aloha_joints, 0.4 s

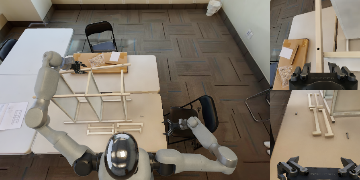R joints -29 1 -39 97 43 15 -58, 318 -299 111, 8 76 -64, 100 -10 0, 102. L joints 120 41 -98 -55 -36 11 80, 659 327 522, 46 -39 -80, -89 -14 -44, 46. Camera -97 -46 1387, 55 -1 -84, -1 -100 1
[2.090, 0.709, -1.718, -0.964, -0.628, 0.187, 1.392, 0.45, -0.513, 0.025, -0.685, 1.700, 0.743, 0.268, -1.021, 1.00]

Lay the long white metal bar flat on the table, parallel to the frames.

[2.059, 0.721, -1.648, -0.965, -0.678, 0.174, 1.371, 0.00, -0.513, 0.025, -0.685, 1.700, 0.743, 0.268, -1.021, 1.00]
